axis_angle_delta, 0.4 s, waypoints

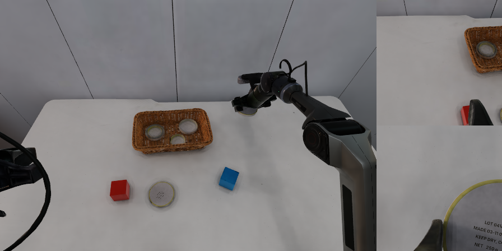R 585 -249 96, 42 6 -90, 14 -99 0, 83. L 206 291 387, 78 -7 -62, -6 -100 4, 21. Camera 5 16 688, 64 -3 -77, -5 -100 0

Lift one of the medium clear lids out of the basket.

right position: -8.9 7.6 1.4; rotation: 0.02 0.01 1.00 18.9; gripper: 7.2
left position: 14.0 -6.1 0.8; rotation: -0.10 0.89 -0.44 8.2; gripper: 2.0
